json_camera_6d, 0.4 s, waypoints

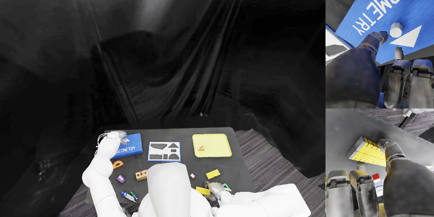R 306 582 1100, -21 62 76, -21 73 -65, 46, tips -50 -69 201, -48 -124 200, -22 -77 99, -3 -78 93, 16 -85 82. L -311 272 1294, 3 66 75, -20 -73 65, 27, tips -48 74 197, -48 108 195, -28 75 100, -8 77 94, 9 86 86. Camera 1231, -3 -66 -75
{"right": {"position": [0.306, 0.582, 1.100], "rotation": [0.955, 0.297, 0.022, -0.211, 0.728, -0.653], "gripper": 0.046, "thumb": [-0.050, -0.069, 0.201], "index": [-0.048, -0.124, 0.200], "middle": [-0.022, -0.077, 0.099], "ring": [-0.003, -0.078, 0.093], "little": [0.016, -0.085, 0.082]}, "left": {"position": [-0.311, 0.272, 1.294], "rotation": [-0.979, 0.172, -0.108, -0.201, -0.731, 0.653], "gripper": 0.027, "thumb": [-0.048, 0.074, 0.197], "index": [-0.048, 0.108, 0.195], "middle": [-0.028, 0.075, 0.100], "ring": [-0.008, 0.077, 0.094], "little": [0.009, 0.086, 0.086]}}

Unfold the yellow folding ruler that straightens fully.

{"right": {"position": [0.306, 0.581, 1.100], "rotation": [0.955, 0.296, 0.022, -0.211, 0.728, -0.652], "gripper": 0.007, "thumb": [-0.047, -0.074, 0.200], "index": [-0.046, -0.121, 0.200], "middle": [-0.022, -0.077, 0.099], "ring": [-0.003, -0.078, 0.093], "little": [0.016, -0.085, 0.082]}, "left": {"position": [-0.311, 0.272, 1.294], "rotation": [-0.979, 0.172, -0.108, -0.201, -0.731, 0.653], "gripper": 0.029, "thumb": [-0.048, 0.074, 0.197], "index": [-0.048, 0.108, 0.195], "middle": [-0.028, 0.075, 0.100], "ring": [-0.008, 0.077, 0.094], "little": [0.009, 0.086, 0.086]}}
